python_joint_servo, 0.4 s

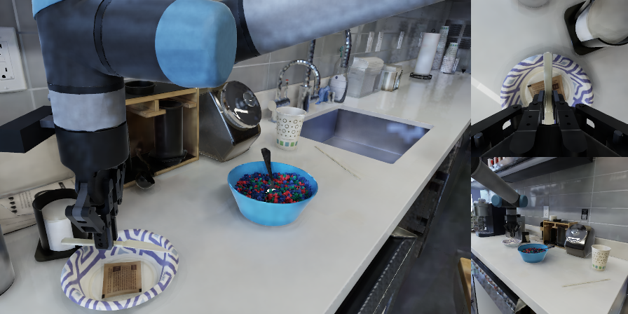R joints -172 -63 83 -111 -90 -17, 638 223 83, 0 0 -100, 43 -90 0, 10. Camera 347 470 356, 37 -84 -40, -90 -43 6
arm.servo_j([-3.004, -1.095, 1.454, -1.938, -1.573, -0.303])
arm.gripper.move(0.010)

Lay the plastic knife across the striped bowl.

arm.servo_j([-3.003, -1.085, 1.461, -1.946, -1.572, -0.300])
arm.gripper.move(0.000)
